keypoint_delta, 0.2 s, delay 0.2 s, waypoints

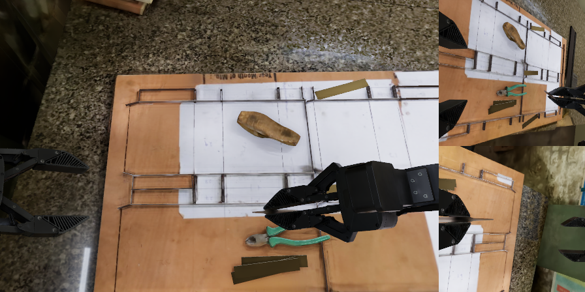R 85 530 107, -72 69 1, -9 -12 99, 7. L -203 528 132, 76 64 11, 14 0 -99, 72. Camera 776, 0 93 37, 100 0 0

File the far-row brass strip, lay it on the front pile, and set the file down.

R451532485523520506518518490 L500500500501500495501500504
